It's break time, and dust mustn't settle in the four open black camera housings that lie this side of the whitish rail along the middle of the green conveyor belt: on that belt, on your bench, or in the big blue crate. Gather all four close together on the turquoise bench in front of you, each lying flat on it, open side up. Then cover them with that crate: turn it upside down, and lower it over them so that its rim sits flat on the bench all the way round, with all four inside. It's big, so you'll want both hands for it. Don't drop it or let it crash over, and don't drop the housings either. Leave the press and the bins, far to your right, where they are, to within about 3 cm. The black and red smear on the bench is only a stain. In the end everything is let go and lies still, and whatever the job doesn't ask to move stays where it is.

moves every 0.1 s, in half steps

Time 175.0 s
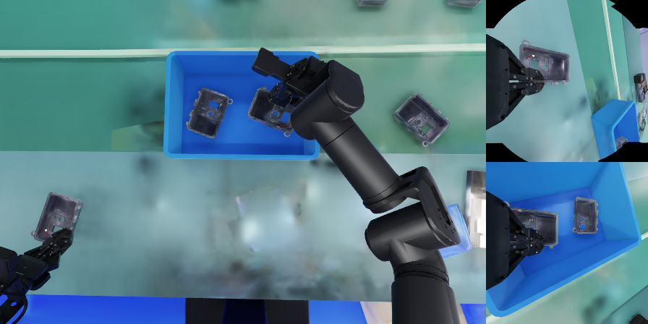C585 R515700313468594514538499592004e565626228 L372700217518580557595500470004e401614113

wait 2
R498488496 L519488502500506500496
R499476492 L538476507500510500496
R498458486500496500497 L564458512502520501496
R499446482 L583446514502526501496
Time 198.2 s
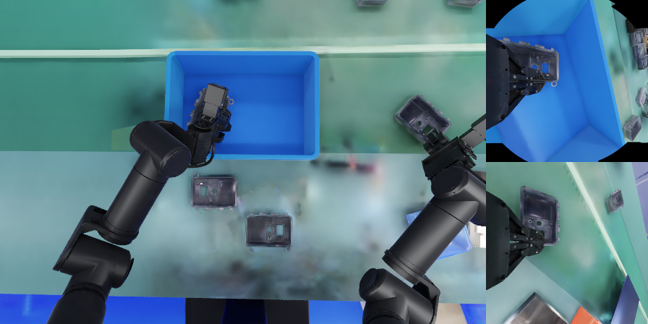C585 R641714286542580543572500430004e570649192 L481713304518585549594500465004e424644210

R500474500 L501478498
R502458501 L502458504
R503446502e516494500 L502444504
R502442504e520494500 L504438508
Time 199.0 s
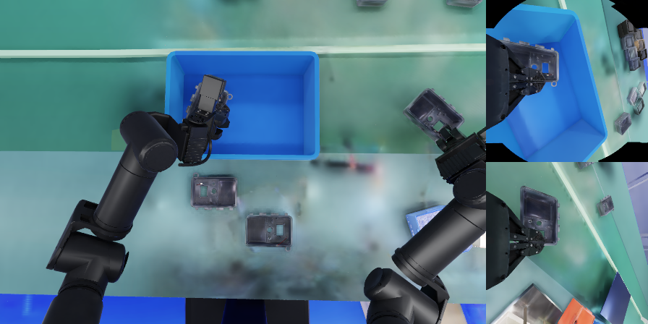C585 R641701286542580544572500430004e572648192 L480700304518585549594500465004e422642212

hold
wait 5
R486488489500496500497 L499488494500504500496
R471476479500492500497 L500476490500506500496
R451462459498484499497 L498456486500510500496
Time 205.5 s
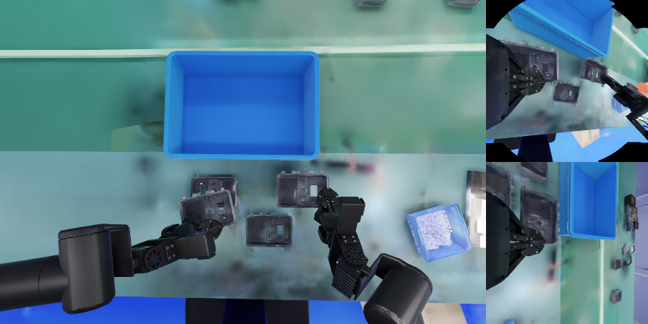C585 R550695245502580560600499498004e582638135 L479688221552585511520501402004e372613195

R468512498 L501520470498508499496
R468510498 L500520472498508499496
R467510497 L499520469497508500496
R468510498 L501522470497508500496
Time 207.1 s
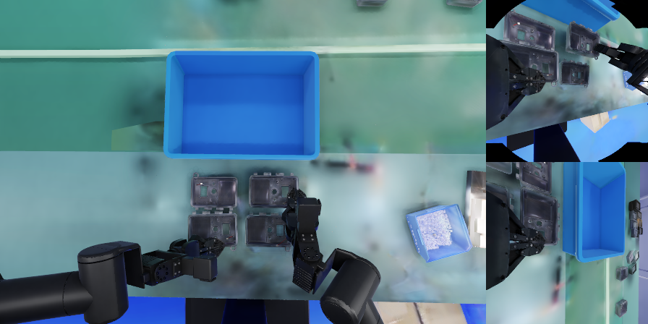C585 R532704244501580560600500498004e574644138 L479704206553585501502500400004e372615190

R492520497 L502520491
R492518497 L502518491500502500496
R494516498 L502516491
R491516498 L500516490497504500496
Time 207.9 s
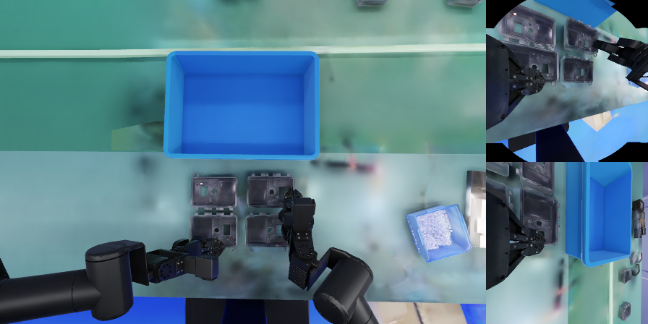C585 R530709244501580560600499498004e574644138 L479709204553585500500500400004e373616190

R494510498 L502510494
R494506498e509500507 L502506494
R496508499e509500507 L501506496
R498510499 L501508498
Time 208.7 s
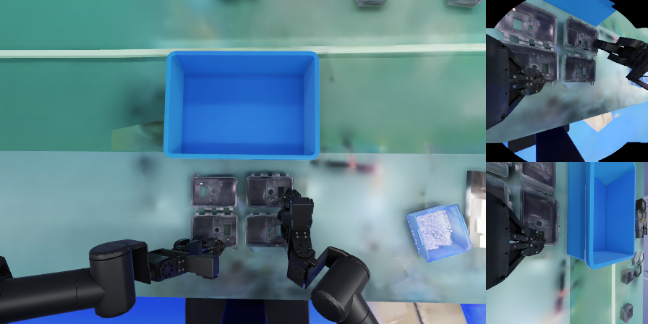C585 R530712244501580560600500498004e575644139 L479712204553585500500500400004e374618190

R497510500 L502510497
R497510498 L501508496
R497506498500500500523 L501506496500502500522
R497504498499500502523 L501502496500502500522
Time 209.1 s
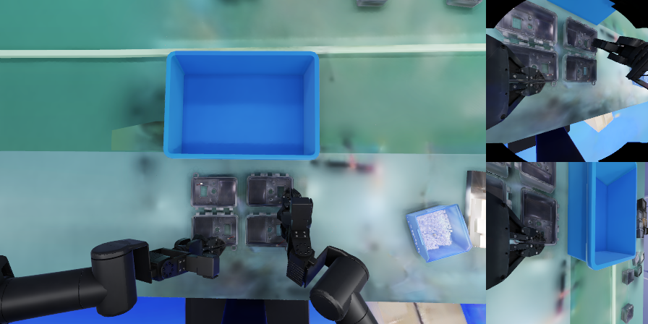C585 R530713244501580560600500498013e575644139 L479714204553585500499500400013e374618190

R497502498499500502518 L502502497498502499518
R498502499500500500507 L501500498500500500507
hold
hold
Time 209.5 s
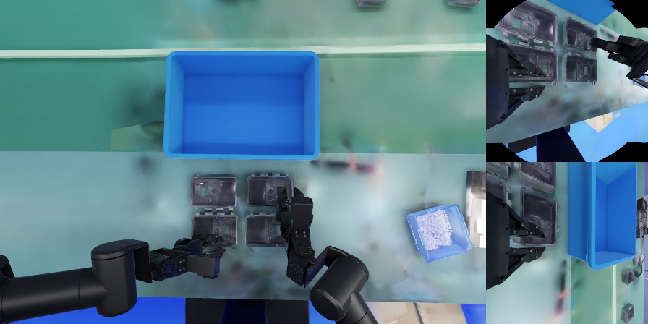C585 R530713244501580560600500498025e575644139 L479714204553585500499500400025e374618190

hold
hold
hold
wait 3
R500480500 L499480502
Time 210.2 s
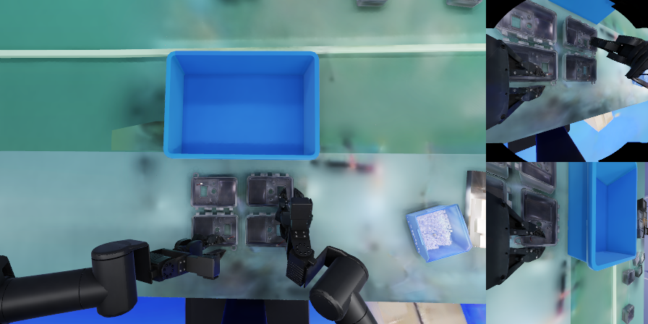C585 R529713244501580560600500498025e575644140 L479713203553585499499500400025e373617190

R502460501 L499460502
R507436513503494500500 L491438528502498497500
R512424520503488500500 L480426551502494497500
R518424529506488499500 L471428576505492497500
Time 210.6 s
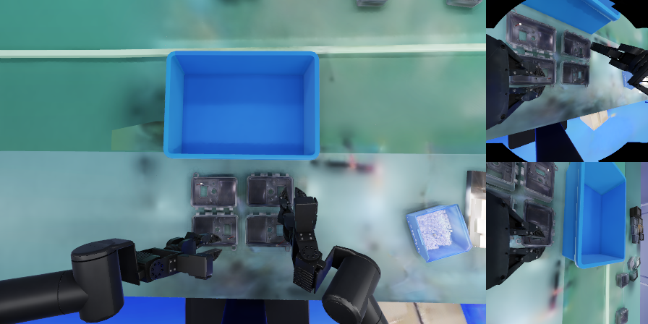C585 R529701245496580560600501504025e577644141 L477701208554584500501499400025e370611189

R518428535507488498500 L467432586507492495500
R521434537507486498500 L462438593507490495500
R524434547508484499500 L464438591507488495500
R526434551508484499500 L460440593507488498500
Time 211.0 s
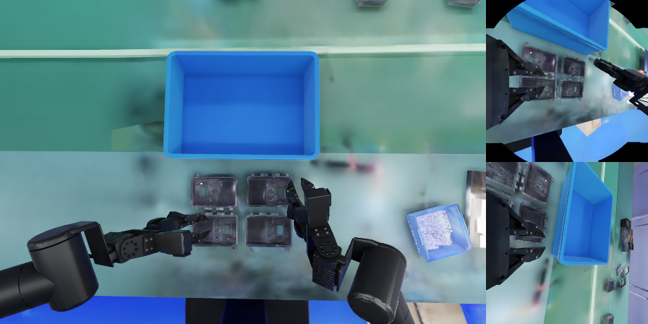C585 R531689251489578562599502516025e582645149 L470688224558582505508501400025e365600187

R528432555508484499500 L460440593507488498500
R530432559507484498495 L461438594507488495495
R533432562507484498495 L460440593507488495495
R534434563510486497494e566468575 L460440593508488496493
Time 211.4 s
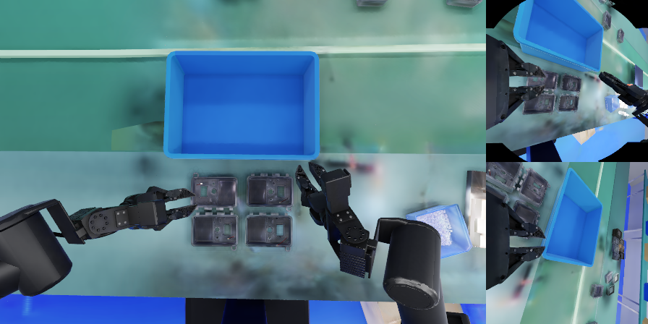C585 R535676261480576562596502529021e588644162 L463676241560579512516502401021e364593186

R531436560508488499500e579452570 L462440590507488495495
R527460544505490497494 L471460566505490497494
R521478535505494497495 L478480547504494498500
R513488523503494500500e538466520 L486490530501496498500
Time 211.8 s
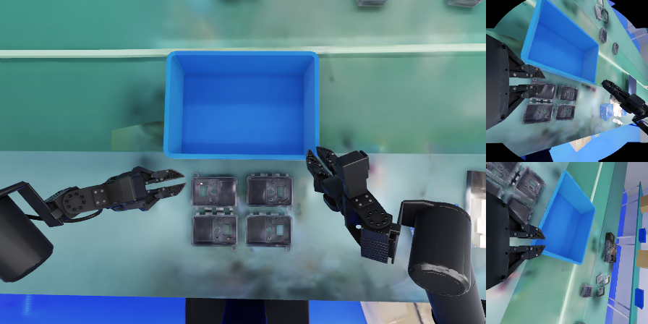C585 R538669269475574563594501535016e598638171 L458669252561577517522504402015e363590185

R514488521501494498500e544460519 L484490533
R515492520502492497500 L488490531503496500500
R510492523503492500500 L487490533504494498500
R513492523501494498500 L488490531502494497500
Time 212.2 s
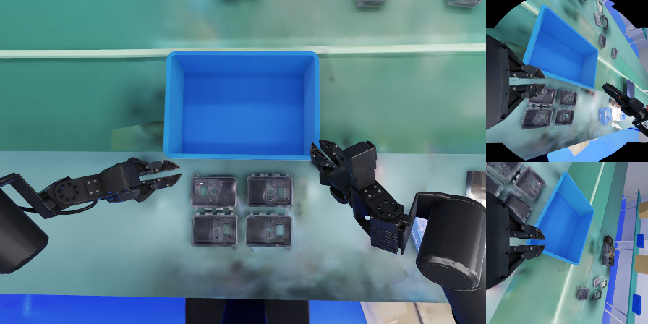C585 R540668273472573562592501540015e604632174 L456668257562576519524505403015e363590186

R511490519e522476515 L487492526
R510498516501496498500e521474509 L487498526
R511506519503494500500 L488504529501496498500
R512506520503494500500 L487506533504494498500
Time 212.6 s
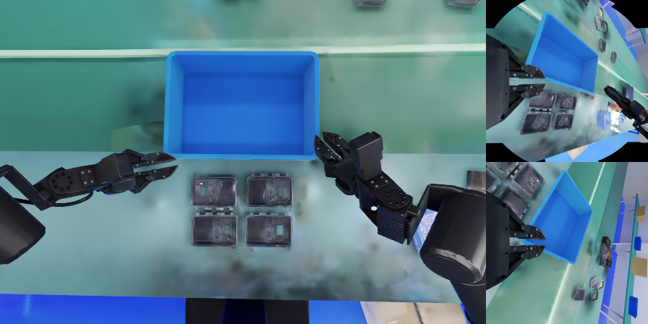C585 R542667277469572562590500544015e607628176 L454668262562576521527505404015e364591187

R510508516501494498500 L488506529
R511508519501494498500 L486510527501496498500
R510508520501494498500 L486510527
R511506521501494498500 L485512526498496499500
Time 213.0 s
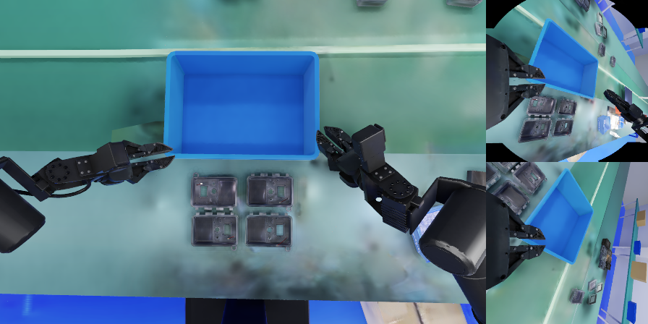C585 R543669281467571562588500548015e609626177 L452669268562575524529506405015e364592188

R510506520501494498500 L487510526500496497500
R512506520503494500494 L487510526501496498494
R511508519502494501494 L486512524501496498494
R514512518500494500495 L487510526e505520504
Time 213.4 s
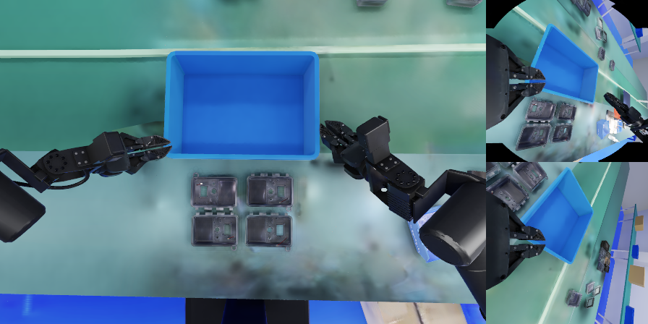C585 R545671285463570561585500552010e610623178 L449671273563573526531506405009e365594190

R510510520501494498500 L486512524500496500500e505520504
R511508521501494498500 L487510526501494498500
R510510520501494498500 L485510526
R513510523503496500500 L485508529501496498500
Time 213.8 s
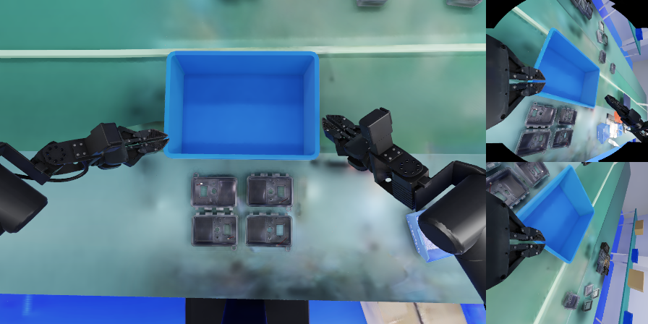C585 R547673289461570560583499556008e611621181 L447673278563573527534506406008e366598191

R508508519503494500500 L488508529
R511510519501494498500 L486508527501496498500
R510510520501494498500 L486506530501494498500
R511510521501494498500 L485508529
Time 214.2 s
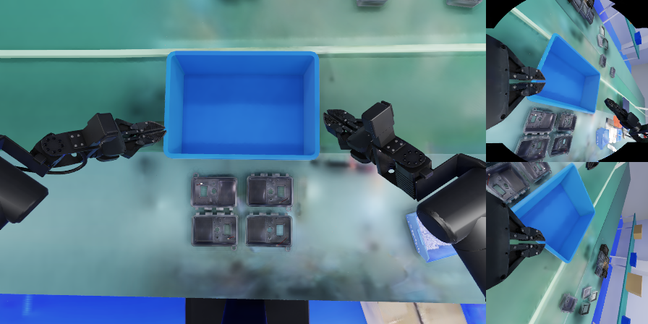C585 R548675293458569559580498560008e611621182 L445675283563572529536506407008e367600193

R511508521502494501500 L488506529501496498500
R512508520502494501500 L486504530502496497500
R512510520501496498500 L485506532
R511510521501496498500 L484508530503496500500
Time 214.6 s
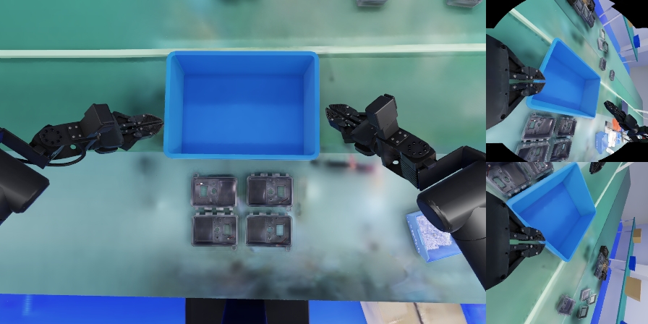C585 R550677297455569557578498563008e611620185 L443677288564571531538506408008e368602195

R507508521503494500500 L488506529
R508512516503494500500 L486506527501496498492
R506514515502494501500 L486504530502496497492
R506516515502494501500 L485504532501496498500
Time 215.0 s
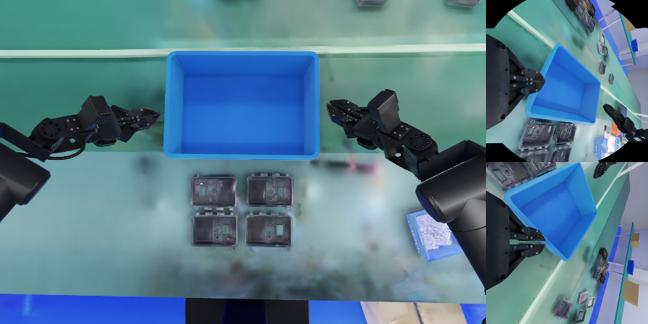C585 R551680301452567556575497567008e611620186 L441678293564570533541506409000e370604197

R506514515502494501500 L485506529501496498500
R506516515500494500500 L486506530
R508516516501494498500 L484506530503496500500
R506514518503494500500 L486504530501494498500
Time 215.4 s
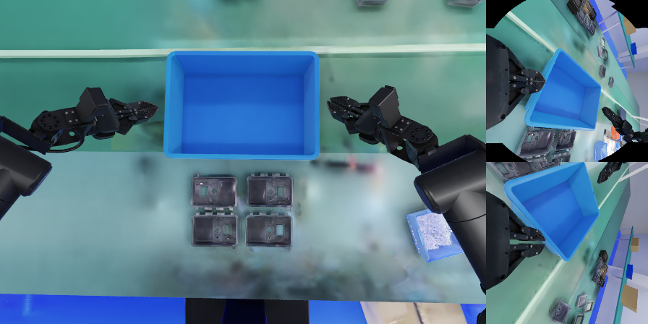C585 R553683303450567554571496570008e609621189 L438680299564569535543506410000e372607200

R506514515 L485504529
R504516511502496501492 L489510524501496498500
R503518510502494501492 L490516523
R504522508500494500500 L491524518503496500500
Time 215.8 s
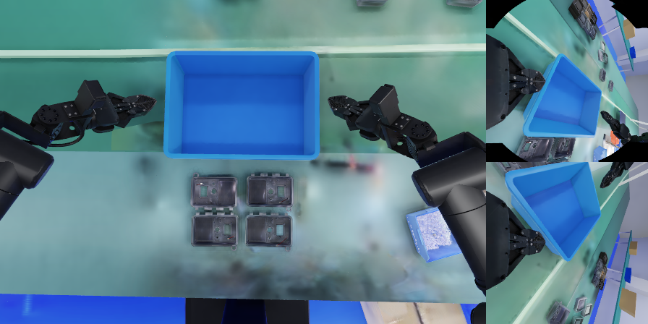C585 R553687305447566553568496573000e608623190 L436682304563568538546507411000e374609202

R503522510503494500500 L490526515
R503520510503494500500 L489530514501496498500
R505522507500494500500 L490528515
R505520509502494501500 L489528514498496499500
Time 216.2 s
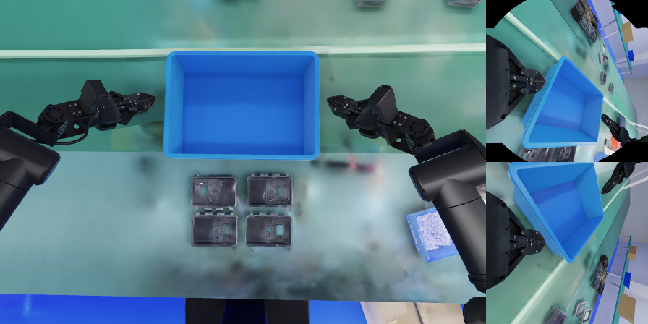C585 R554692307444565551565495576000e606625192 L435687307563566540548507412000e376612203

R504518508e485516506 L490524513
R502520507500496500500 L493526509501496498500e514522501
R501518506 L495530506e514524498
R505518507503496500500 L495530503
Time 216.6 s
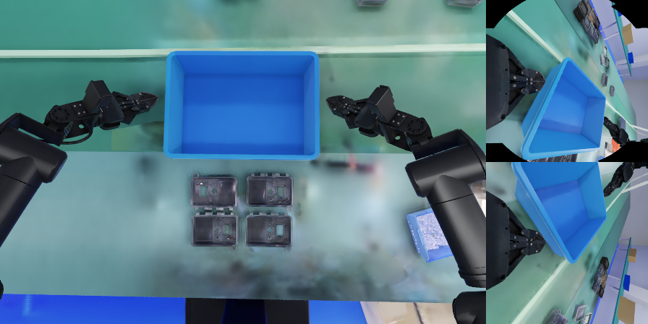C585 R554696308443565550562495578000e603627193 L434693308563566541549507413000e379616204

R502518504 L493526505500498500500
R502518504500498500500 L493522505500496500500
R499514504500496500500 L496522505
R501510506 L496520505501498498500
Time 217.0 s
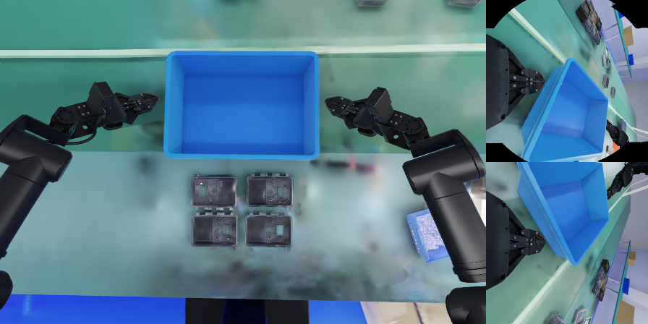C585 R554699308441565549560494580000e601628195 L434697310563565543551507414000e381619205

R502510504502498501500 L495520503
R500508503 L494520501
R503510502 L496516502
R500506503500498500500 L497512500500498500500
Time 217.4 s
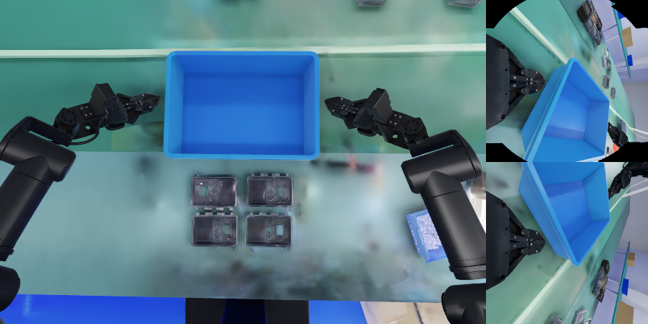C585 R555701309440564548559494581000e600629196 L434700310563564543551507415000e383620206

R500506503 L494512501
R501506506503498500500 L497512500
R500506503 L497512500
R502506501 L497512500
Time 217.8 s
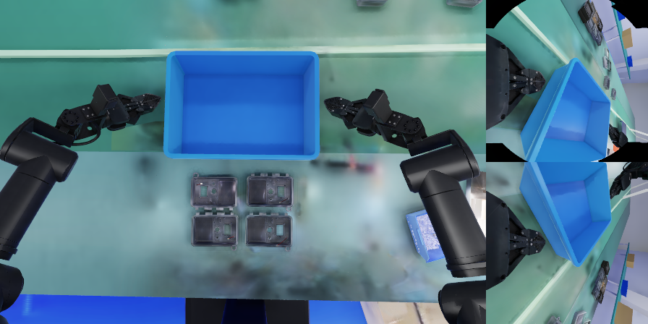C585 R555703309440564548558493581000e599630196 L433701311563564544552507415000e384621206

R500506503 L497512500
R500506503500498500500 L497512500500498500500
R499504502 L497510500
R502504504 L497512500
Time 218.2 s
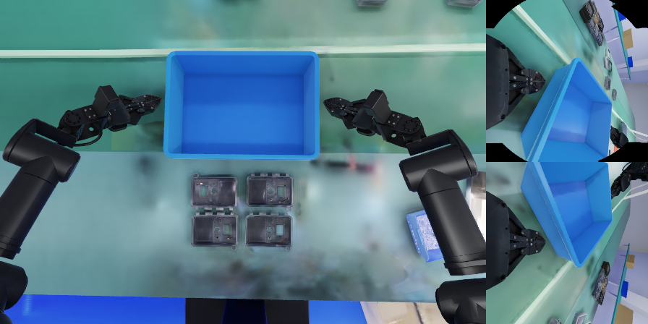C585 R555704309439564547557494582000e598630197 L433703311563564544553507415000e385622207

R500506503 L496510502
R500506503500498500500 L496510502
R500504503 L497512500
R502502504 L497510500
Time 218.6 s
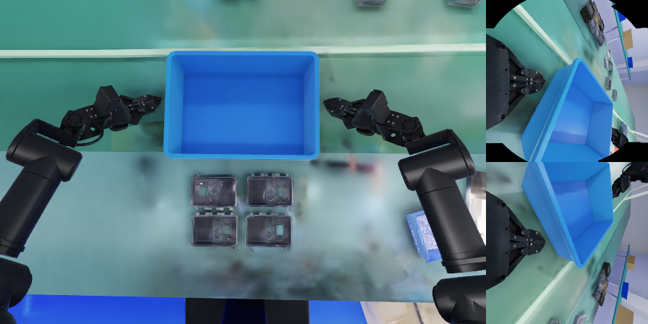C585 R555706309439564547556494582000e597631198 L433705311563564545553507415000e386623207

L497506500
L496502499
hold
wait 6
R489506504 L512504504501498498500
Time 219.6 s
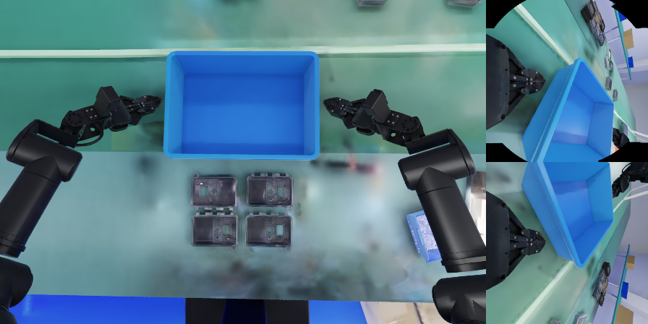C585 R555706310439564547556493582000e597631199 L433706311562564545553507416000e386624208

R480510510 L521510509
R474510510 L527512508
R479508511 L521512509
R483508509 L517508511
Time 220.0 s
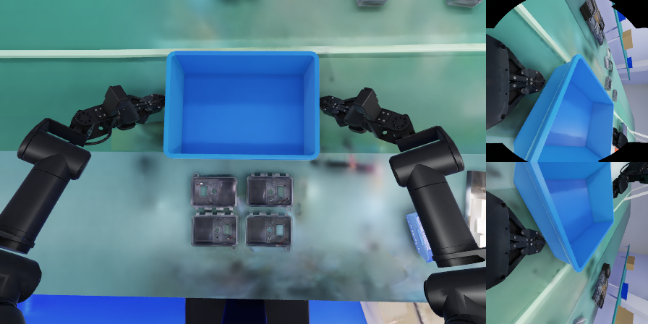C585 R550708311439564547556493583000e594632201 L437708313563563545553507416000e389625209

R485508509 L517508511
R488508509 L515506510
R489508507 L512506507
R489502504500498500500 L510502503498500499500
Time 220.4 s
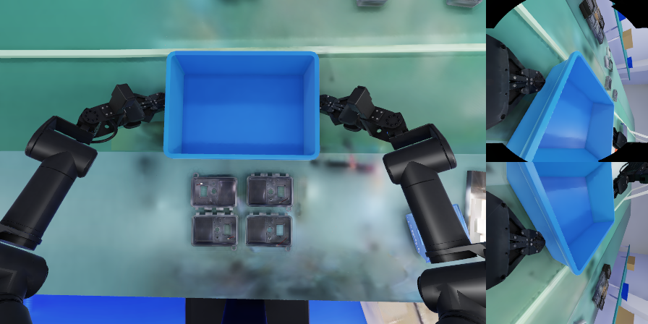C585 R547709313439564546556494583000e592633202 L440709314563563545553507416000e391626211

R489498501 L512500501
R490498500502498501500 L512496501
R487498500 L517496501501502498500
R484496498 L520494500
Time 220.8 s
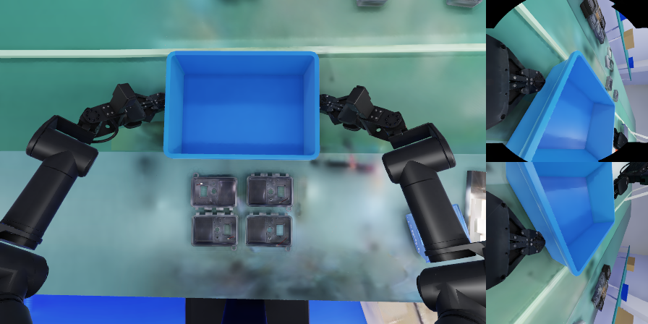C585 R547709313439564546556493583000e591633203 L441709314562564545554507416000e391626211

R481496498500498503500 L523494500
R477496497 L526492500501504496500
R477496497 L527492498501504496500
R474496497501496506500 L530492498501506496500
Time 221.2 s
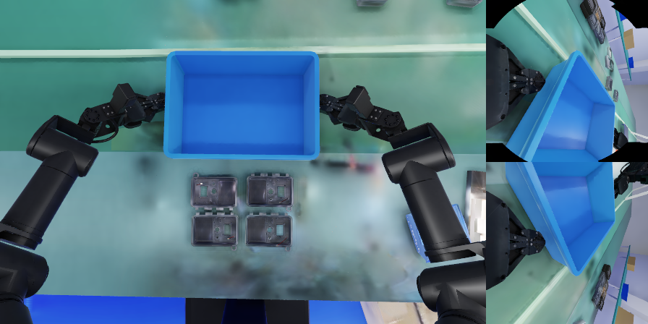C585 R547709313439564547556493583000e591633202 L441709314562564545553507416000e391626211

R472494496501496506500 L532490498501506496500
R468492495501496506500 L535490497501506493500
R465492496501496506500 L540490498501506493500
R462492496501494506500 L542488498501506493500
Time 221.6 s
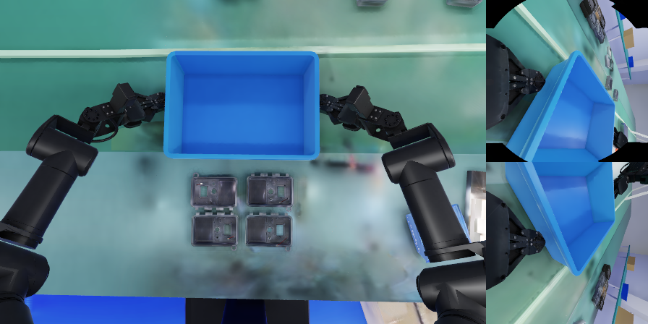C585 R547709313439564547556493583000e591633203 L441709314563564544553507415000e392626211

R459490493502494507500 L547488496501506493500
R457490494501494508500 L549486496502506491500
R457490494501494508500 L549486496502506491500
R457490494501494508500 L549486496502506491500
R457490494501494508500 L549486496503508492500
R457490494502494507500 L549486496502508494500
R457490494502494507500 L549486496501506493500
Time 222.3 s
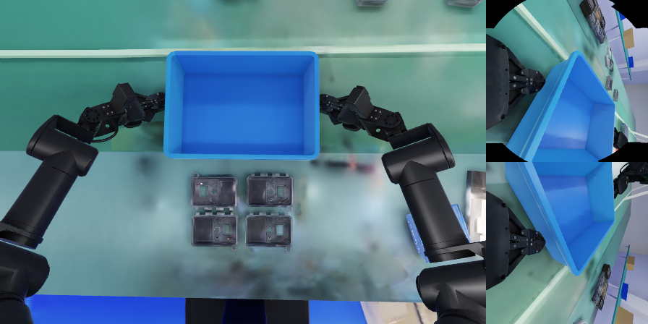C585 R547709313439564547556493582000e591633202 L441709314562564544553507416000e392626211

R457490494501494508500 L549486496502506491500
R457490494499492507500 L549486496502508491500
R457490494501492506500 L549486496502508491500
R457490494502494507500 L549486496502508491500
